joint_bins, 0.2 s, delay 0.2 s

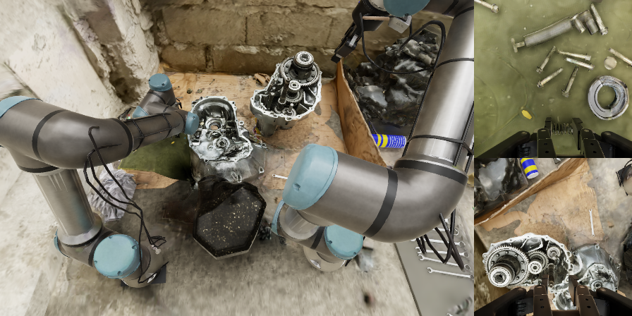R joints 61 -97 75 -69 -75 -88, 462 -347 471, 13 22 -97, -86 51 0, 31. L joints 64 -67 111 -133 -90 76, 551 217 14, 0 0 -100, 98 -20 -1, 31. Camera -135 -19 986, 48 -2 -88, -7 -100 -2

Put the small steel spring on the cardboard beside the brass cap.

128 128 128 128 128 128 88 130 124 117 143 127 126 1
